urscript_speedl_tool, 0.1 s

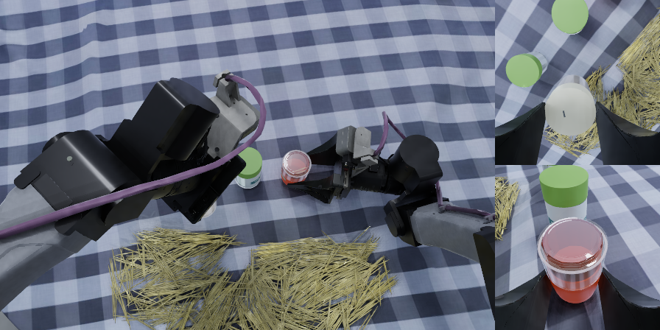R 81 727 253, -99 3 15, 16 1 99, 44. L -70 582 186, 36 86 37, 71 1 -71, 49. Camera 757, -1 94 34, 100 1 0

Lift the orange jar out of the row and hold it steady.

speedl(in_tool([0.003, 0.005, -0.002, -0.01, 0.00, -0.03]), a=5) # right
rq_move(144) # right
speedl(in_tool([0.040, -0.125, 0.008, 0.13, 0.00, -0.17]), a=5) # left
rq_move(128) # left
